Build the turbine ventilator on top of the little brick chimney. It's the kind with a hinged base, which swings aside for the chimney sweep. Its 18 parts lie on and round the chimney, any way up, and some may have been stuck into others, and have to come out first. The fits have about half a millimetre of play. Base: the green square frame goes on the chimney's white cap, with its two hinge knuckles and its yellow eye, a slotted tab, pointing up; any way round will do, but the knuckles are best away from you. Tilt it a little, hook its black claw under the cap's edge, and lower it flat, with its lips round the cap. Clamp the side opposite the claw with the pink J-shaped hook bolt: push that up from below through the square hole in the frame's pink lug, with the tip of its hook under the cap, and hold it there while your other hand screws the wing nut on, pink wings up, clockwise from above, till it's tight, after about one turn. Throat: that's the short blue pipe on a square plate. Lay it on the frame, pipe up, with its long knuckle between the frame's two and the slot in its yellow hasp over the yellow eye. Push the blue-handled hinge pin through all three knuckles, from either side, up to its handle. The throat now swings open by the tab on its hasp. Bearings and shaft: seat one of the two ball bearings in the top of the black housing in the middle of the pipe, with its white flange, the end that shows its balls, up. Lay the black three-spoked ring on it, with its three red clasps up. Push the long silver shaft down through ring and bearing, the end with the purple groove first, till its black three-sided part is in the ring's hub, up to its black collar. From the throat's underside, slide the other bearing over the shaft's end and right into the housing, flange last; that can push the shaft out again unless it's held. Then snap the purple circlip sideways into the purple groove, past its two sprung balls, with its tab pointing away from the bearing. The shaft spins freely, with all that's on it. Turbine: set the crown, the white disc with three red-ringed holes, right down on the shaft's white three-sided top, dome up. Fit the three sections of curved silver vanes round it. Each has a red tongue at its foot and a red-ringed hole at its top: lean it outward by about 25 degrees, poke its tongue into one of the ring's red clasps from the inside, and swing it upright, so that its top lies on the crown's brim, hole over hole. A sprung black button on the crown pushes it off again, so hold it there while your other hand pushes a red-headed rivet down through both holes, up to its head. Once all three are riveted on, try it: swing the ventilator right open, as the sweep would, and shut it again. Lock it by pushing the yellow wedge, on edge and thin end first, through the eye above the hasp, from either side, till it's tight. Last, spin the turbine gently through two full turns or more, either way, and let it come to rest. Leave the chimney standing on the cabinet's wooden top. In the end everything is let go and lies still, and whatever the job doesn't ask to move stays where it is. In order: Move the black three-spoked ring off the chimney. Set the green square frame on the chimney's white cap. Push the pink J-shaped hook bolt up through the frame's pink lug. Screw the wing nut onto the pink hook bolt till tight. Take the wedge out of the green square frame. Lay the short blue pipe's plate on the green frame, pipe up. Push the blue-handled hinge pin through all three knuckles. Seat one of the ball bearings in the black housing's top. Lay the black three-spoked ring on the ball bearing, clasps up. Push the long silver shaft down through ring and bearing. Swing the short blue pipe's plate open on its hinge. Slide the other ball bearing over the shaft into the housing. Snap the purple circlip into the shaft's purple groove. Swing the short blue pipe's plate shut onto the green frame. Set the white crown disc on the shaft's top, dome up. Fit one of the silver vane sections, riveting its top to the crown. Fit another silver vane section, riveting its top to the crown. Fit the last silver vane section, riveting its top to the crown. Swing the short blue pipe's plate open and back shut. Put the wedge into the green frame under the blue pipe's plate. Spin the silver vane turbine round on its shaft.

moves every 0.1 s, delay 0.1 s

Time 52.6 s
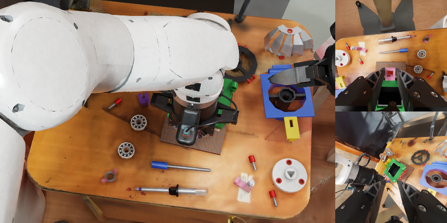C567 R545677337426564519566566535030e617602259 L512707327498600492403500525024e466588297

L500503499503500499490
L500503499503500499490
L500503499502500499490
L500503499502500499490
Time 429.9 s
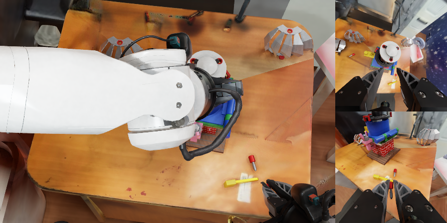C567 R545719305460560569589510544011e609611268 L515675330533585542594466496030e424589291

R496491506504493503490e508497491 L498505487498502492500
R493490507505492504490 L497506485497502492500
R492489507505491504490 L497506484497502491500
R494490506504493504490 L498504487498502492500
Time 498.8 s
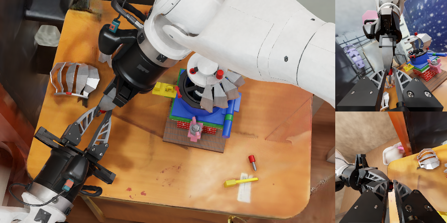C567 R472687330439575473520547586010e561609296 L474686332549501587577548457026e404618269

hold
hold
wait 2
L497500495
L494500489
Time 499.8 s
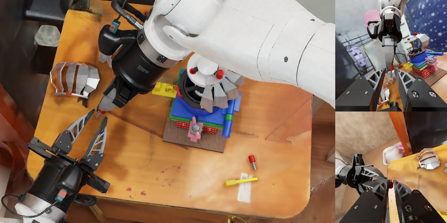C567 R472687330439575473520547586010e562609296 L470687327545502589578547459017e402618266

R510495500 L498507502498497499491e497507491
R513492502 L496506506498496499500
R512492502 L497506506498497500500
R512492501 L499505507498497500500
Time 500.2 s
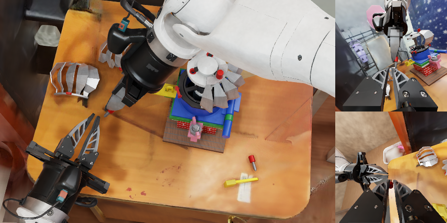C567 R476685330439575473520547586010e566607296 L469689329541504591581545461006e402620264

R512492501 L498506507498496500500
R513491501 L499506506498497500500
R513492501 L498506506498497500500
R513492501 L498507508498496500500e502506497
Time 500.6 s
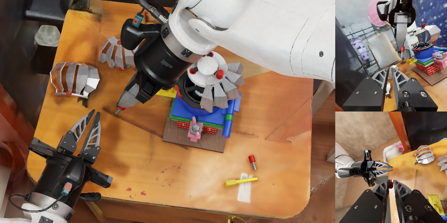C567 R482682330439575473520547586010e571605295 L468691332537507593583543464006e403622265

R512492501 L499508510498496499500e503508497
R512492502 L498509510497496499500
R513492502 L499508511497496500500
R513492502 L499508511498496500500
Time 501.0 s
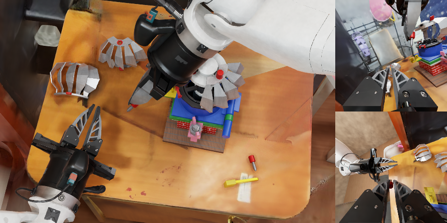C567 R487680330439575473520547586010e575603294 L468695336531510595585541468006e405624265

R513492501e509489499 L499508511498496499500
R512492501e508488499 L499509511498496500500
R513493502 L499508511498496500500
R512492501 L499508511497496500500
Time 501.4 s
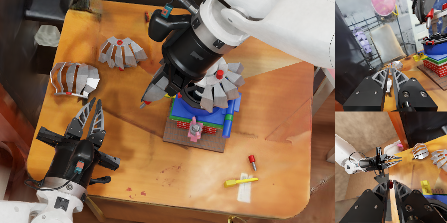C567 R493677330439575473520547586010e579600294 L468698341525512596587540472006e408626267

R513492501 L498508511498496500500
R513492502 L499508512498496499500
R513492502 L498509512498496499500
R512492501 L499508512498496499500
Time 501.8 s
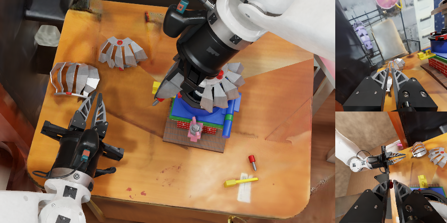C567 R497675330439575473520547586011e583598293 L468701345520515597589538475006e411628269

R512492501 L499509511497496500500
R512492502 L499508511498496500500
R513492502 L498508512498496500500
R507495501 L498505507
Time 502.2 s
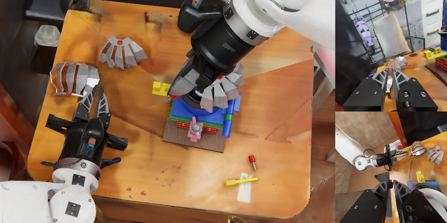C567 R503672331439575473520547586011e587595291 L467705350514519597591536480006e415630270

R507495501 L498505507499497500500
R510493501 L498507509498496499500
R513492503 L500508511498496499500
R513492502 L498508511498496500500
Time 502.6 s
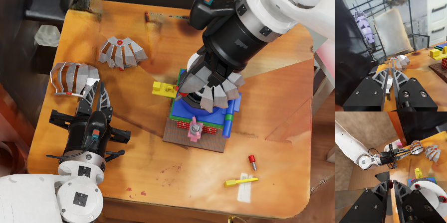C567 R507670331439575473520547586011e590594290 L467707354510520597592535484006e418631271

R513492501 L499508510497496500500
R513492501 L498508511497496500500
R512492502 L499508511498496499500
R512493502 L498508510498496500500
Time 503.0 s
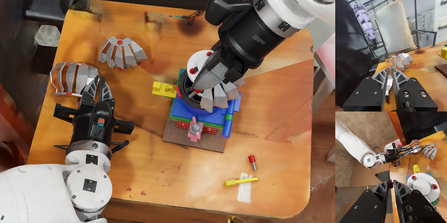C567 R513667331439575473520547586011e593592288 L467710358504524597593534488006e421633273

R507495501 L498505506
R507495501 L498504505499498500500
R508494501 L498505506498497499500
R509494502 L500505506498497499500
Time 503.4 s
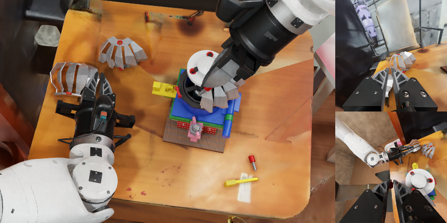C567 R516665331439575473520547586011e595591287 L467712361501526597594533490006e424634273

R508495501 L499504506498497500500
R507495501 L499505505498497500500
R506495502 L498504505
R506495502 L499504503499498500500
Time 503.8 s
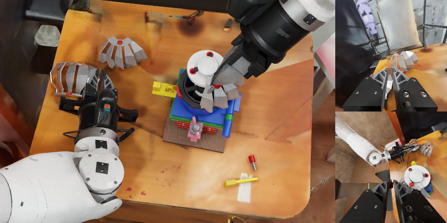C567 R519664331439575473520547586011e596590285 L467713363497528596594532493006e427635274

R506496502 L498504503
R505497502 L500503503499498500500
R504497501 L498503503
R504497501 L499502503499499500500
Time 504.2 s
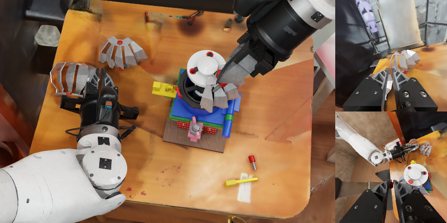C567 R521663331439575473520547586011e597589285 L467714365495529596595532495006e428636274

R504496501 L498503502
R504497501 L499502502499499500500
R503497501 L499502502499498499500
R503497501 L500502502
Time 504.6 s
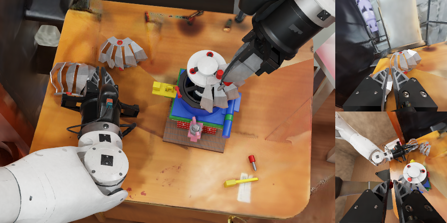C567 R523662331439575473520547586011e598588284 L466715365493530595595532496006e429636274

R503497501 L500503502499499500500
R504497501 L499503502
R504497501 L499502502499499500500
R503497501 L499503502
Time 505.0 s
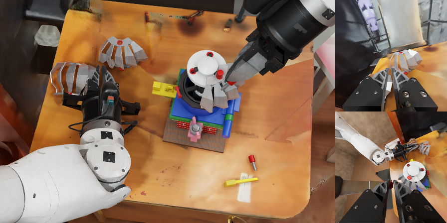C567 R524661331439575473520547586011e599588284 L466716366492531595595532497006e431637275

R503497501 L500503502499498500500
R503497501 L499502502
R502498502
R500498501 L498501500
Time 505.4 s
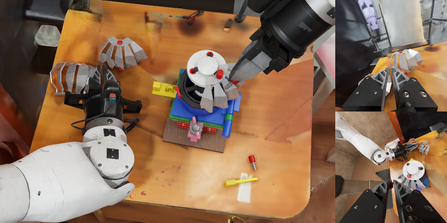C567 R525661331439575473520547586011e599588283 L466716367491532594595532499006e432637275

R500499502
R500499502
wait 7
L499502504
L498503507
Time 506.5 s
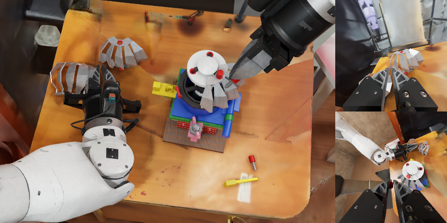C567 R525661331439575473520547586011e599588283 L466717368491532594595532499006e432637275

L499502508
L500501508
L500501507
L500501506
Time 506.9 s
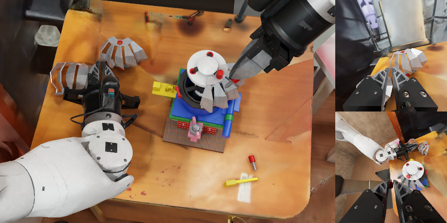C567 R525661331439575473520547586011e599588283 L465718370491532594595532499006e434638275

L500502505
L500501505
L500501504
L500501504
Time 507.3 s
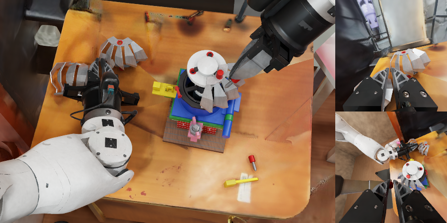C567 R525661331439575473520547586011e599588283 L465718372491532594595532499006e436638275

L501501504
L500500503
L501500503
L501501503
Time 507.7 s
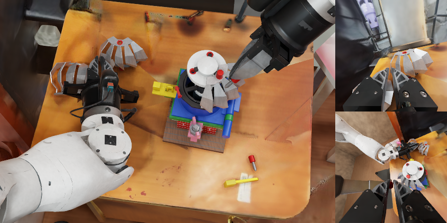C567 R525661331439575473520547586011e599588283 L465719374490532594595532499006e437639275

L501500503
L500501503501500500500
L501501504
L500501504
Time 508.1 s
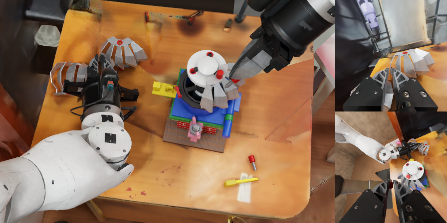C567 R525661331439575473520547586011e599588283 L465719375491531594595532499006e439639275

L500499503
L501500502
L501500503
L501500502
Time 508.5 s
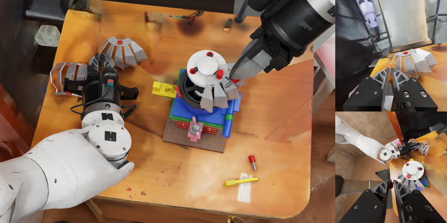C567 R525661331439575473520547586011e599588283 L465720376491531594595532499006e440640275

hold
L502500500501500499495
L501499500501500499495
hold
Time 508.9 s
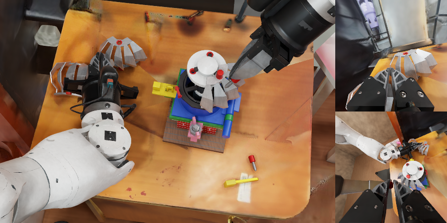C567 R525661331439575473520547586011e599587283 L464720376490531595595531499001e440640275

hold
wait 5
R499498501502498498490 L501494499500501500499
R497496502503496497490 L501488497
R496495501503496497490 L501485497501502500499
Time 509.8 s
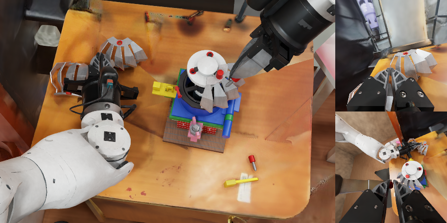C567 R525660332442577474519544588011e598586284 L464718376491531595595532499001e437638276

R497496501503496496490 L504486497501503499499
R497496501504496496490 L502486497
R496497501503496497490 L502488497500502500499
R497498501502497497490 L504489495501503500499
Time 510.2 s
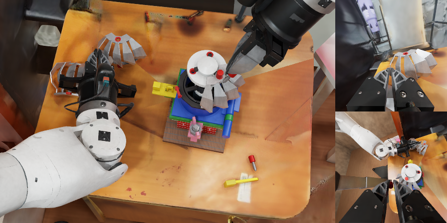C567 R524658333447581474516539591011e596584285 L465712374494530595595531496001e431635276

R497498501503497497490 L503489493501503499499
R498498502503497497490 L503488493501504499499
R497499501503497497490 L503487493501504499499
R497498501503497497490 L503487493501504499499
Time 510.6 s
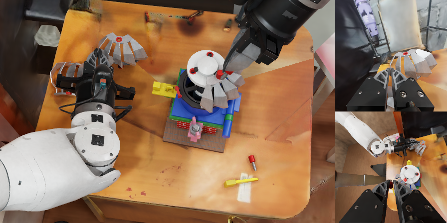C567 R523657334451584476514535593011e594582286 L465708372498529596595530493001e426632276

R496498501503496497490 L503487493501504499499
R496498502502496497490 L502488493501504499499
R498499501 L502492495
R499500502502499498490 L503492495501503499499
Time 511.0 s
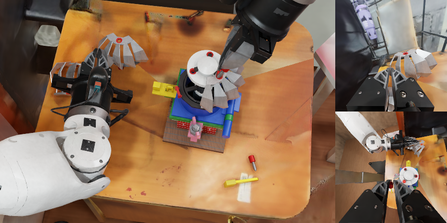C567 R521657334456586476510531594011e592581288 L466703369504528596595529488001e420629275

R498500502503498497490 L504490493502504499499
R496499501503497497490 L503489492502504499499
R496500501503497497490 L504489491501505499499
R497500502503497497490 L504488492501505499499
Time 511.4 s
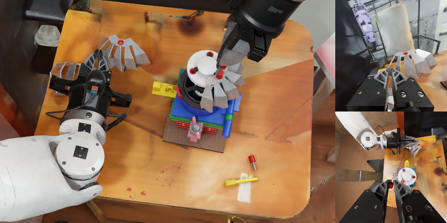C567 R520656335460589478509527596011e590579289 L467699366509525596594528483001e416627274

R497500502502496497490 L504488492501505498499
R497500502502496497490 L505488491501505498499
R498500502502498498490 L503492493501503499499
R497500502502498498490 L505492493501504499499
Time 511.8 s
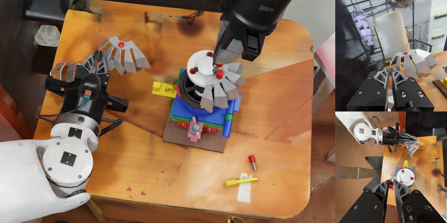C567 R519656336465591480505523597011e588578290 L469694362516524596594527477002e411623272

R496501502503497497490 L505490492502506499499
R496502503504497497490 L504489492502506499499
R497502503503497497490 L505489491501505499499
R496502502503496497490 L506489491502506498499
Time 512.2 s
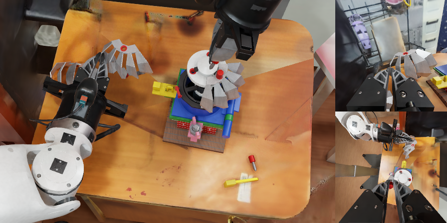C567 R518657337469594482501519598011e585577291 L470690359524521595592526471002e407621271

R496501503503496497490 L506489491502506498499
R497501502502497497490 L503492493501504499499
R497502502503497497490 L505491494501505499499
R497503503504496496490 L507491492502507499499
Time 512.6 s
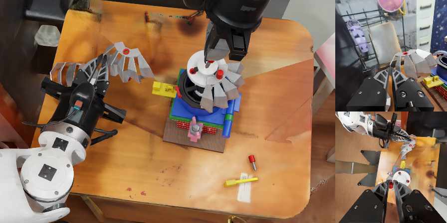C567 R516657338474595484497515599011e582576292 L472687356531519593590525465002e405618269

R495504503504496496490 L507490492502507498499
R495504503504496496490 L507491491502507498499
R496504503504496496490 L507490491502507498499
R497502502502497497490 L504494494501504499499
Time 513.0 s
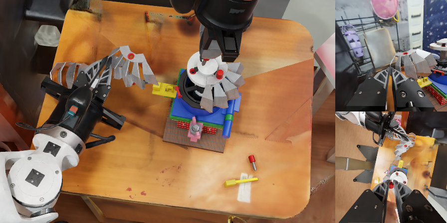C567 R514659340481598489492509599011e579575293 L475682352542515590586524456002e402616267

R496504501503496497490 L506494495502505499499
R496507504505495495490 L509492493503508498499
R495508503505494495490 L508492493502509498499
R495508503505494495490 L508492493502509499499
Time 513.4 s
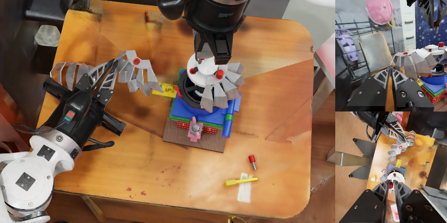C567 R513660341486599493486505599011e575574294 L478679349550511586583523449002e400615266

R497505501503497497490 L504495496502505499499
R496507501503496496490 L506497497502506498499
R496511504505494494490 L511496495503510498499
R494513504506492493490 L512495495504511498499
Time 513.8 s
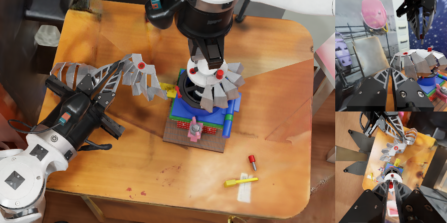C567 R511664343494600500478499598011e571574295 L482677347561506579576523439002e400614266

R497509502504496496490 L507497498502507499499
R499504499 L507500500502507499499
R501502499 L511499500503510498499
R501502499 L511500501503510498499
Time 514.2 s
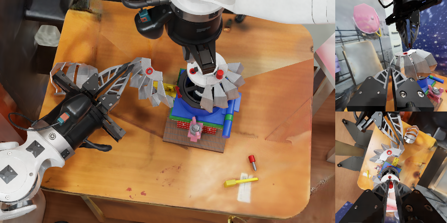C567 R510665344498600503475496597011e568574296 L486676346570502572569523432002e401614267

R500502499 L505501501502506499499
R500502499 L504502503502505499499
L507503504502507499499
L507504504502507499499
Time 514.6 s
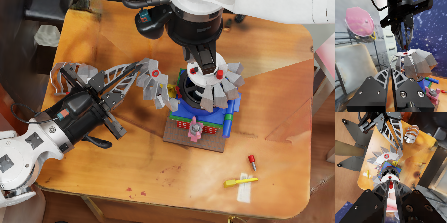C567 R510666344498600503475496597011e568574296 L489676346577498564562524425002e403616270

L505504504502506499499e506513499
L504504503502505499499e505514496
L502503503501503499499
L503502504501503499499
